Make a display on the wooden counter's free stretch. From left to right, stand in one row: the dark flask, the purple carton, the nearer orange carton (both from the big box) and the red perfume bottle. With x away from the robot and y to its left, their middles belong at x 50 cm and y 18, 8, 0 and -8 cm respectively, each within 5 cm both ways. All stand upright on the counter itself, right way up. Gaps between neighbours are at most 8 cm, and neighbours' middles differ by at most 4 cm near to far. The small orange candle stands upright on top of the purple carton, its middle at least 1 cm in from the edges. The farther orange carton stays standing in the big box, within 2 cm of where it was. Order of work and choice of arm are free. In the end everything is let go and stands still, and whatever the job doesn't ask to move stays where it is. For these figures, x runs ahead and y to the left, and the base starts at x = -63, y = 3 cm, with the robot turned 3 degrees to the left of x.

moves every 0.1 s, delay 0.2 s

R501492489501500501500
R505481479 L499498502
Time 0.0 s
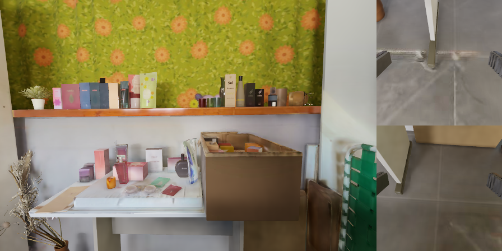C505 R593686385499569572600499502093e599640258 L398694372499568574600501500092e394642244 E500504

R506475467502501500500 L499498502
R506470461503501500500
R507470458503500500500
R507469458503500499500 L499498501
R507469459503501499500
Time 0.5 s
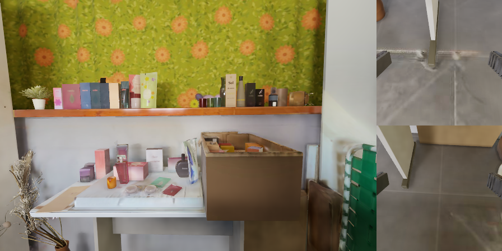C505 R593675370498567574600501502093e602641245 L398694372499568573600501500092e394642244 E500504

R506469458503501499500
R506469458503500499500
R507468458503500499500
R507469458503501499500
R506469457503501500500
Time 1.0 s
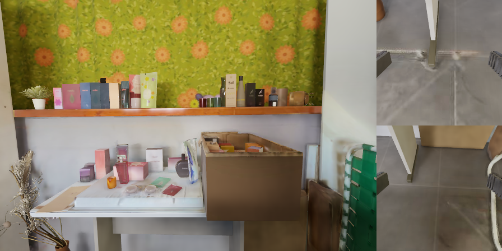C505 R595659347498564577600501502093e607637224 L398694372499568573600501500092e394642244 E500504

R505470459503500499500
R505471461503500499500
R505473465
R505475468502500499500
R504477471503500499500
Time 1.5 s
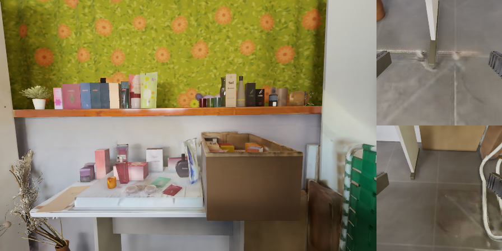C505 R597645326498561580600502501093e612626201 L398694372499568573600501500092e394642244 E500504

R503478471
R502487483
R502495496e496492492
R502497501
R501497501
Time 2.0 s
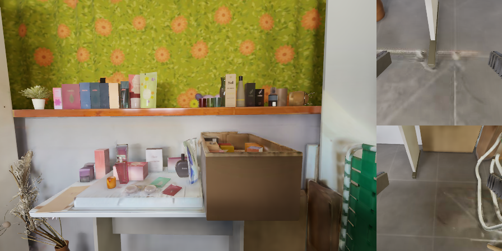C505 R598635313498559581600502501093e614610184 L398694372499568573600501500092e394642244 E500504

R501497501
R501497501
R501497501
R501497501
R501498501
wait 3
R501490500 L498488496500500499500
R501480500 L497476492500500498500
R500474500 L497470490
R500474500e494475498 L497470490
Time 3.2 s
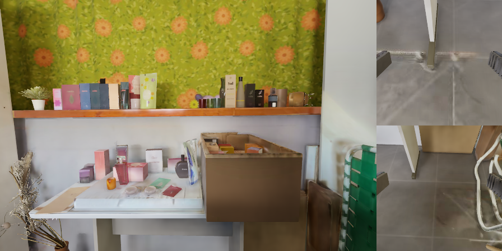C506 R601642310499558581600502500093e615618181 L401700369500567574600500500092e396649240 E500504

R500474500e493475498 L496470490
R500474500 L496470490
R500475500 L496470490
R500475500 L497469491499500500500
R500474500 L497470491
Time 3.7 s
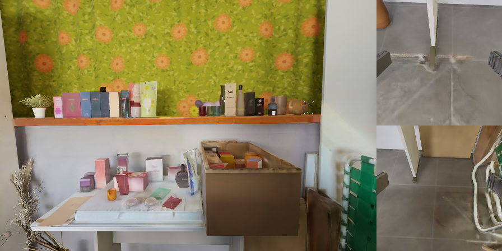C505 R601636313498558581600501502093e616612184 L398691364500567574600499501092e394643236 E500504

R500474500 L496469490
R500474500e494473498 L496470490
R500474500e493473498 L496470490
R500474500 L496470490
R500475500 L497470490499500500500
